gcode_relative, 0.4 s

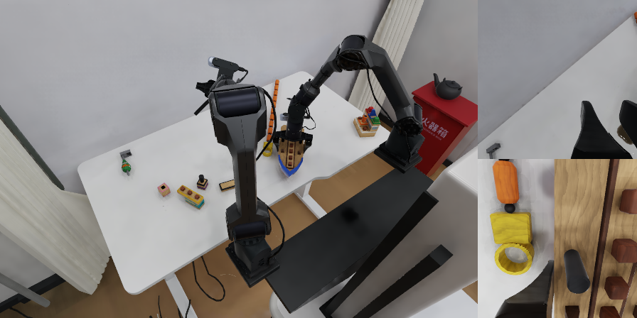R 278 -115 47, -2 -2 -100, -69 -73 2, 94. L 441 105 321, 73 -32 -61, -58 -76 -29, 32. Camera -257 508 932, 53 -37 -77, -57 -82 0

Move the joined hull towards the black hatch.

T1 G91 G1 X0.0 Y0.0 Z0.0 A0.0 B0.0 C0.0 S114.8
T2 G91 G1 X0.0 Y0.0 Z0.0 A0.0 B0.0 C0.0 S32.3
